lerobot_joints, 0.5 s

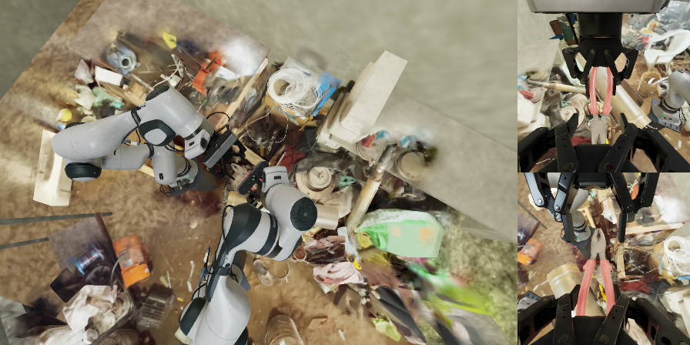R joints 45 -1 -9 -76 23 80 -75, 363 35 620, -17 36 -92, 91 42 0, 59. L joints -16 -48 -3 -126 -37 110 48, 329 106 651, 31 -66 -68, -90 -43 1, 72. Camera 346 -29 1394, 6 13 -99, 91 -41 0
{"right_j1.pos": 45.0, "right_j2.pos": -1.3, "right_j3.pos": -9.2, "right_j4.pos": -75.6, "right_j5.pos": 23.2, "right_j6.pos": 79.5, "right_j7.pos": -74.7, "right_grip.pos": 66, "left_j1.pos": -16.2, "left_j2.pos": -47.7, "left_j3.pos": -2.7, "left_j4.pos": -125.5, "left_j5.pos": -36.5, "left_j6.pos": 110.4, "left_j7.pos": 48.0, "left_grip.pos": 81}

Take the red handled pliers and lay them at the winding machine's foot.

{"right_j1.pos": 45.0, "right_j2.pos": -1.3, "right_j3.pos": -9.2, "right_j4.pos": -75.6, "right_j5.pos": 23.2, "right_j6.pos": 79.6, "right_j7.pos": -74.7, "right_grip.pos": 21, "left_j1.pos": -16.7, "left_j2.pos": -47.0, "left_j3.pos": -5.3, "left_j4.pos": -129.7, "left_j5.pos": -39.2, "left_j6.pos": 116.1, "left_j7.pos": 49.6, "left_grip.pos": 81}
